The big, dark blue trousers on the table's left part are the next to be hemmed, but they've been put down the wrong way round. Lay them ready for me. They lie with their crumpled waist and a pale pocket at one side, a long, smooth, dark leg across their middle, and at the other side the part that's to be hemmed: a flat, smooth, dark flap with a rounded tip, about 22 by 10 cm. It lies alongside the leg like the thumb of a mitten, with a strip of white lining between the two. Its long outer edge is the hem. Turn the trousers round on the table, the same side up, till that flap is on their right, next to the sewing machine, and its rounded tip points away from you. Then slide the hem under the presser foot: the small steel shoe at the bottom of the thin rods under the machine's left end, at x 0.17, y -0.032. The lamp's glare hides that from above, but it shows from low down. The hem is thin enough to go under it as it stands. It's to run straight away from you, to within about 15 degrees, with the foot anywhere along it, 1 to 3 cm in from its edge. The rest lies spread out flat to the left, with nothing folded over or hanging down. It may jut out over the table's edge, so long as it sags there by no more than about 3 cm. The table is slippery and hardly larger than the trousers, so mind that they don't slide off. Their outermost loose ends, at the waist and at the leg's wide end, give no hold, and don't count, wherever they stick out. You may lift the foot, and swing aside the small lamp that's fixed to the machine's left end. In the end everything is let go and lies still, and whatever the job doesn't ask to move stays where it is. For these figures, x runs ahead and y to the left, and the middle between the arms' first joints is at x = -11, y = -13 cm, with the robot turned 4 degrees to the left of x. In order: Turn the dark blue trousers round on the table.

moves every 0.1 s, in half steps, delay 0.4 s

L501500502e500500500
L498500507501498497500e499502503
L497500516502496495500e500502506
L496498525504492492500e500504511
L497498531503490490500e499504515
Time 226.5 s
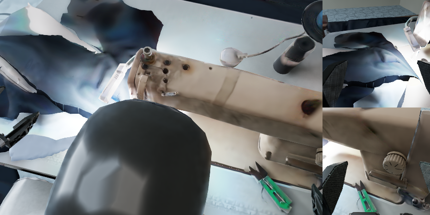C566 R569645280486528595599506513083e540649217 L438647318558525577580497440083e435655252

L495500538502488489500e498504518
L495502544501486487500e499504520
L495504551501484485500e498506524
L495506555500484483500e500506528
L496512559498482482500e498506530
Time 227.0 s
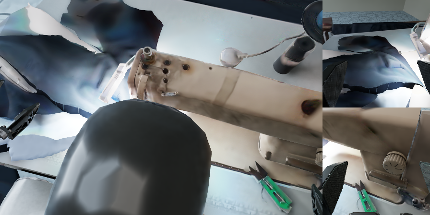C566 R569645280486528595599506513083e540649217 L437647323555521581583494445083e435656254

L498516563494480483500e499504532
L500520564491480482500e500504534
L503522565487480483500e501504536
L507528564486480484500e503502537
L510532562482480487500e503502537
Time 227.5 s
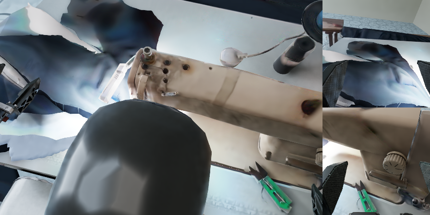C566 R569645280486528595599506513083e540649217 L435649335545516588589483458083e436657259

L514540561481480488500e504502539
L519542557478482491500e505500541
L521544552475482495500e505498541
L524544547474484499500e505496541
L526546542473484502500e506496540
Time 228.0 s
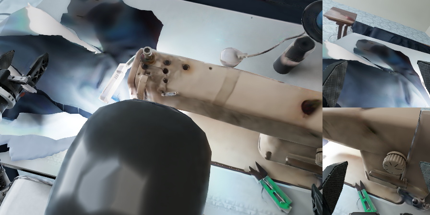C566 R569645280486528595599506513083e540649217 L436655349531521593592469476083e436658267

L524544536472486506500e506494540
L524540530472486510500e506492540
L524538523471488513500e506490538
L522536520474488516500e508490538
L518532515475490518500e507490536
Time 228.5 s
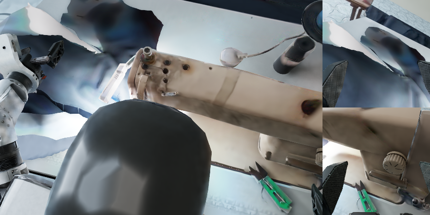C566 R569645280486528595599506513083e540649217 L439666360518539590593465496083e438658276

L514526510475490520500e506488534
L511518507478492521500e506486534
L508516505480492522500e507488531
L506510504481492524500e507488530
L503506503483494523500e506488528
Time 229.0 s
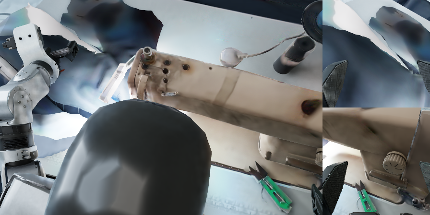C566 R569645280486528595599506513083e540649217 L443675363503559581596477513083e439656284

L501500502487494522500e505488524
L498498501490496519500e505490519
L499492503494496517500e504490518
L500490504495498515500e504492516
L500488506498498511500e503492514
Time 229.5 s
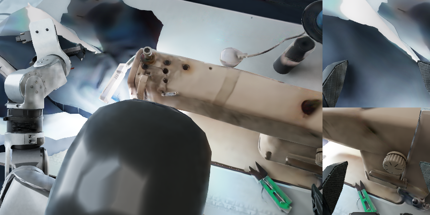C566 R569645280486528595599506513083e540649217 L443680363487570570597496522083e440654289

L500488506500500506500e502494510
L503488508e501496508
L503486509
L503484509
L503484509
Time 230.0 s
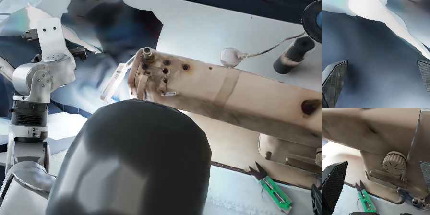C566 R569645280486528595599506513083e540649217 L442681362477573564597508525083e441652292

L503488508
L502492506
L501494504
hold
hold
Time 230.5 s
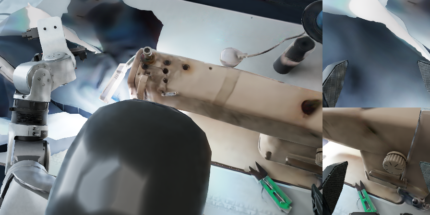C566 R569645280486528595599506513083e540649217 L442680363477573564597509524083e441652292

hold
hold
hold
L500514506496496500500
L503530514491492499500
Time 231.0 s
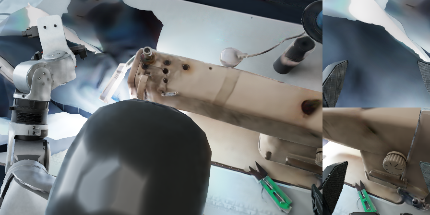C566 R569645280486528595599506513083e540649217 L443679363477572565597509524083e442652293

L502540512489490498500
L503544508489490498500
L501530502491494499500
L501524497492496501500
L502526489491500499500
L502524489491500499500
L504524488491502499500
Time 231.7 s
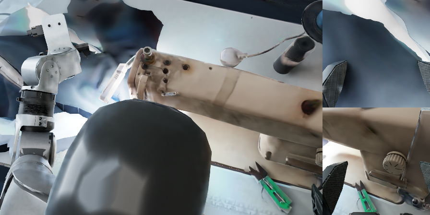C566 R569645280486528595599506513083e540649217 L443684366474576560595509529083e444651296

L505526485491502499500
L505526485491502499500
L503526486491502499500
L503528486491502499500
L505530483491502499500
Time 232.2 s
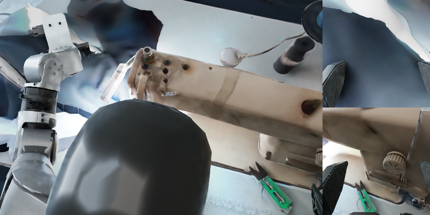C566 R569645280486528595599506513083e540649217 L443685366473577559595510530083e445650297

L504532482491502499500
L504532482491502499500
L504534482489502500500
L505536479489502500500
L505538479487502499500
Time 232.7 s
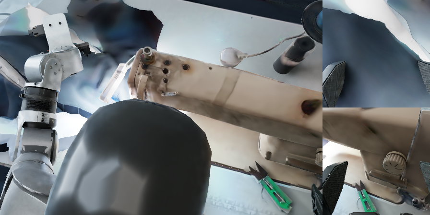C566 R569645280486528595599506513083e540649217 L443685367473576559595510530083e445650297

L505536479489502498500
L504536477487502499500
L505532479489502500500
L504534477487502500500
L504534477487502500500
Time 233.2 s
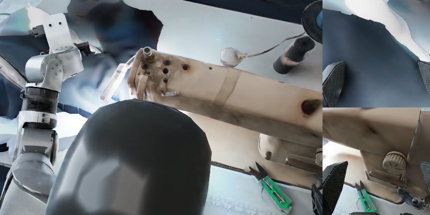C566 R569645280486528595599506513083e540649217 L443686367473576560595509531083e445650297

L504534477487502499500
L506534476487502499500
L506532476489504498500
L506532476489504498500
L504534477487502499500
L504534477487502499500
L504534477487502499500
L506532476487502499500
L504534477487508500500
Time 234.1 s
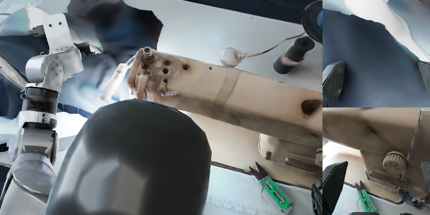C566 R569645280486528595599506513083e540649217 L443686367473575560595509531083e445650297

L504536475486514503500
L502538470484526504500
L501538463482532502500
L502538459480538503500
L505540456478538499500
L505540456478540499500
L500538455478538499500
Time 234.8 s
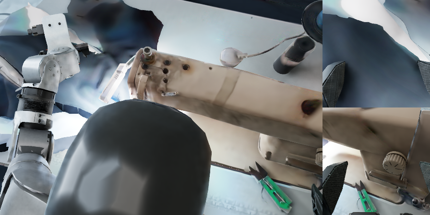C566 R569645280486528595599506513083e540649217 L443686367478575562597510523083e442649296

L501538461481524501500
L503538461481522501500
L499536462481524501500
L498536460481524501500
L494536462479524501500
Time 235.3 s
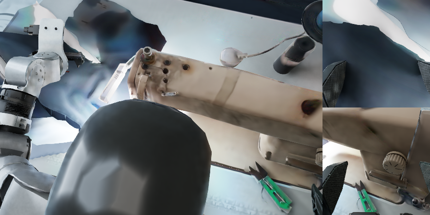C566 R569645280486528595599506513083e540649217 L442686365493577563599512497083e434646294

L490532461480524503500
L489532464480520503500
L489530470484510502500
L490532472485502501500
L490532474485498501500
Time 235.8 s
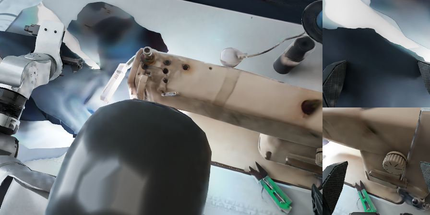C566 R569645280486528595599506513083e540649217 L443686363504579561597511478083e430642293

L490530474486498503500
L490530474486498503500
L490530474486498503500
L490530474486498503500
L490530474486498503500
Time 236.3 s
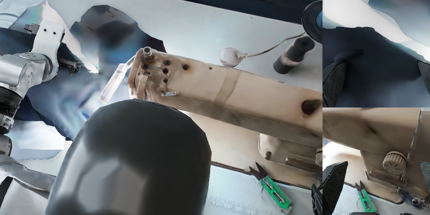C566 R569645280486528595599506513083e540649217 L442686362508580559595511471083e428640293

L490530474485498501500
L490530474485498501500
L490530474485498501500
L490530474488498502500
L490530474488498502500
L500500500500500500500
hold
L500506496
L498508494
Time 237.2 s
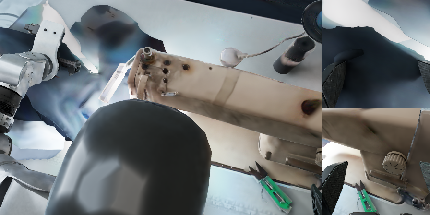C566 R569645280486528595599506513083e540649217 L442686362509581559595512470083e428640294

L498508494
L498508494
L498508494
L498508494
L498508494
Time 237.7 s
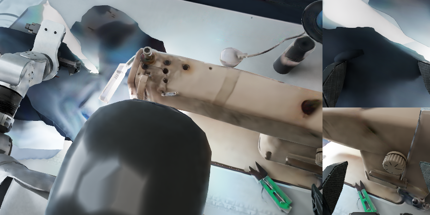C566 R569645280486528595599506513083e540649217 L443686362508581559595512470083e428640294

L498506494
L498506494
L499506496
L499504496
L499504496
L499504496
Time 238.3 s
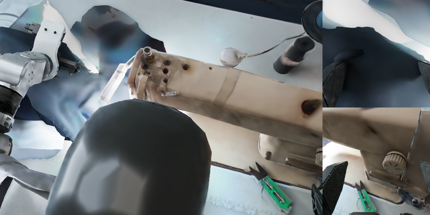C566 R569645280486528595599506513083e540649217 L443686362509581559595512470083e428640294

L499504496
L499498498
L499492498
L499486496500498500500
L499480496500494500500
L497478497503482497500
L497478499505468496500
L498480501508460493500
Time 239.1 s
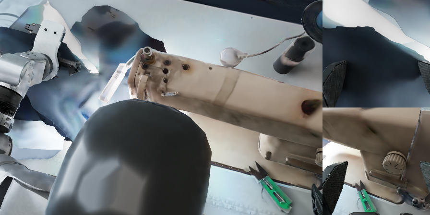C566 R569645280486528595599506513083e540649217 L443686361508581558595512470083e428640294

L492478503509458495500
L492484501509460495500
L490488502509462497500
L492496503508472497500
L495504504506482498500
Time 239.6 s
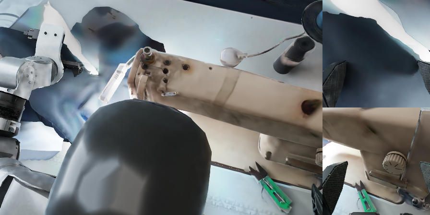C566 R569645280486528595599506513083e540649217 L443686359500582557599509488083e431645292

L494508502504492499500
L495514498
L495518493496498501500
L496524489492500503500
L498528484490500502500
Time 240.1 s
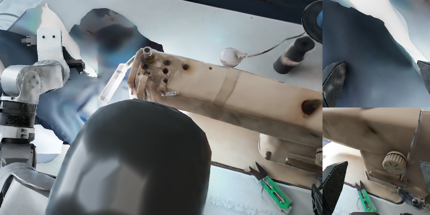C566 R569645280486528595599506513083e540649217 L443686358490580559599506509083e436650291

L499530481490502502500
L499532479488500502500
L499532479488502502500
L498532477488502502500
L500532477488502502500
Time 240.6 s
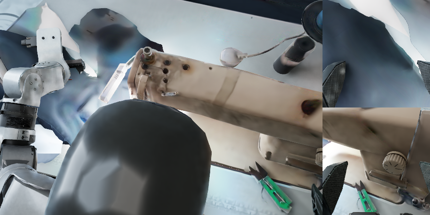C566 R569645280486528595599506513083e540649217 L442687359489579560599505510083e436651290

L499532479490500502500
L499532479490500502500
L498524482492500501500
L499518485492502501500
L498516488494502500500
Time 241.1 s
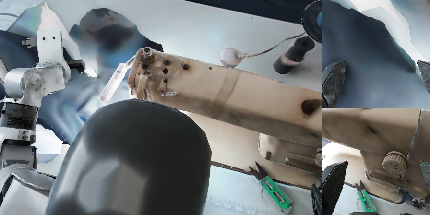C566 R569645280486528595599506513083e540649217 L442687359489579560599506511083e436651290

L498512490
L498512490
L498516488494500502500
L497516486494500502500
L498516488494500502500
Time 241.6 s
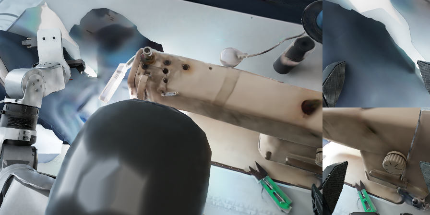C566 R569645280486528595599506513083e540649217 L442688359489578561599506511083e436651290

L500514487494502502500
L500516487494502502500
L500516487494502500500
L498516488492500501500
L498514488492500503500
L497516486492500503500
L500516487494502500500
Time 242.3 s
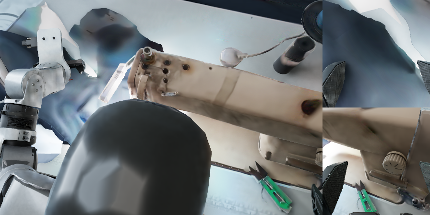C566 R569645280486528595599506513083e540649217 L442687359489578561599506511083e436651290

L500516487494502500500
L500516487494502500500
L498516488494500502500
L499524481491506503500
L499530475489510504500
L502534470486512503500
L500534470486510503500
L499532468485520506500
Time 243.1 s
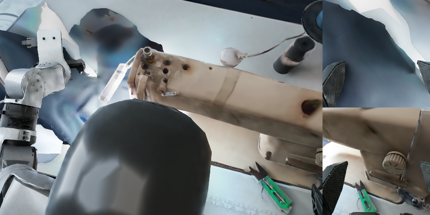C566 R569645280486528595599506513083e540649217 L442688359489578561599506511083e436651290

L499530464485532506500
L497528463483538506500
L501528461482538504500
L498528465484526504500
L496526467484526504500
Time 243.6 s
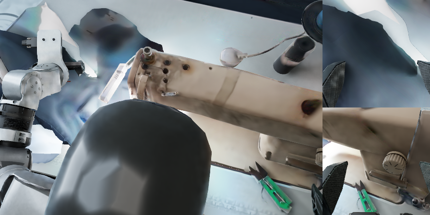C566 R569645280486528595599506513083e540649217 L442688359494578562600506502083e434650289

L496524467482530504500
L498526467482526504500
L498526471486514503500
L499526475488506502500
L497524475487502500500
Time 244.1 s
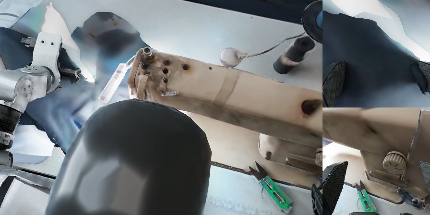C566 R569645280486528595599506513083e540649217 L442688356506580560597508479083e427645288

L497524475487502500500
L497524475487502500500
L495524476488502502500
L497524475488502502500
L497524475488500502500
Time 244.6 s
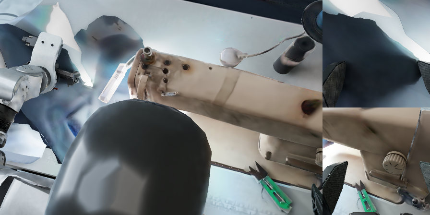C566 R569645280486528595599506513083e540649217 L442688356510580559595509471083e425642288

L497524475488500502500
L495526476486500503500
L495526476486500503500
L495526474486500503500
L495526474488502502500
L495524476488502502500
L495534470487502505500
L497544463483504506500
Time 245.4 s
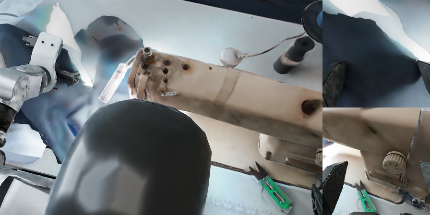C566 R569645280486528595599506513083e540649217 L442688355510581558595509471083e425642288

L494548455479516508500
L491550446476528509500
L487552441471534509500
L482550439467534510500
L477552438468534512500
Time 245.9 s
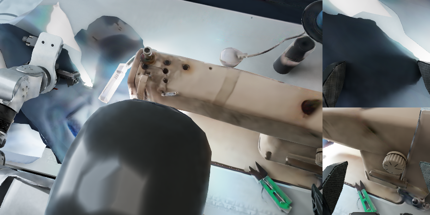C566 R569645280486528595599506513083e540649217 L442688356511580559595510469083e425641288

L473552438469532514500
L471552440470532516500
L465550440470532517500
L463552439469532520500
L461552440469532520500
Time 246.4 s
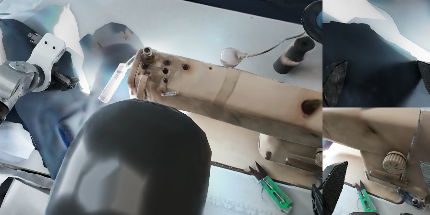C566 R569645280486528595599506513083e540649217 L444688354524583551583510445082e423636289

L457552441470532522500
L455550442472532523500
L453550443473532525500
L451550443473532525500
L451548448476532526500
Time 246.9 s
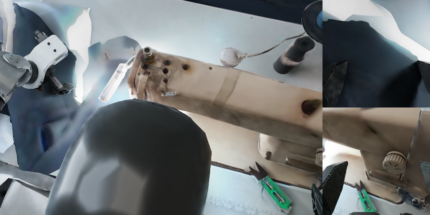C566 R569645280486528595599506513083e540649217 L443688351532587538564510423082e422632291

L450546450478534527500
L454536462485526523500
L457528471490518519500
L462528473491508516500
L464530473490502514500
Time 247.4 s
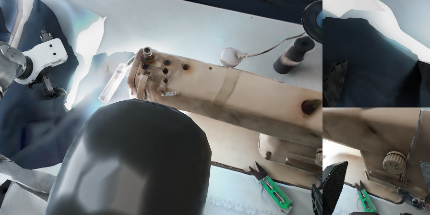C566 R569645280486528595599506513083e540649217 L441688349533591525540511409082e423630294

L467530474490500514500
L467530474490498514500
L467530474490498514500
L467530474490498514500
L467530474490498512500
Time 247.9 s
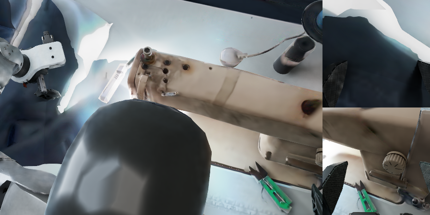C566 R569645280486528595599506513083e540649217 L440688348533592521529511405082e424630295

L467530474490498512500
L467530474490498514500
L468530476490498514500
L468530476490498514500
L468530476490498514500
L468530476490498514500
L500500500500500500500
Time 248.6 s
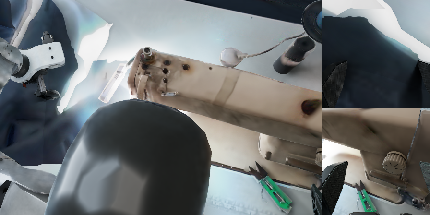C566 R569645280486528595599506513083e540649217 L440688348533592521529511405082e424630295

hold
L497504497
L496506495
L493508494
L493508494
